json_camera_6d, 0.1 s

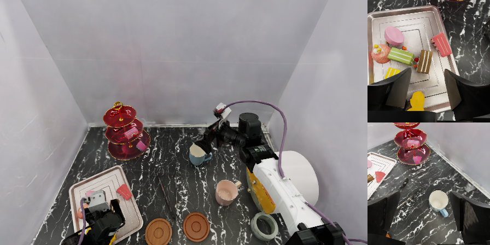R 81 45 722, -77 -27 58, 61 -56 56, 94. L -291 344 720, -24 -32 92, 95 -27 16, 60. Camera 857, 0 -70 -71
{"right": {"position": [0.081, 0.045, 0.722], "rotation": [-0.171, -0.785, -0.596, 0.614, -0.558, 0.558], "gripper": 0.094}, "left": {"position": [-0.291, 0.344, 0.720], "rotation": [-0.194, -0.909, -0.369, 0.950, -0.267, 0.159], "gripper": 0.060}}

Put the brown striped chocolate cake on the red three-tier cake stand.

{"right": {"position": [0.081, 0.045, 0.722], "rotation": [-0.171, -0.785, -0.595, 0.614, -0.558, 0.558], "gripper": 0.094}, "left": {"position": [-0.294, 0.354, 0.725], "rotation": [-0.151, -0.930, -0.336, 0.951, -0.230, 0.208], "gripper": 0.059}}
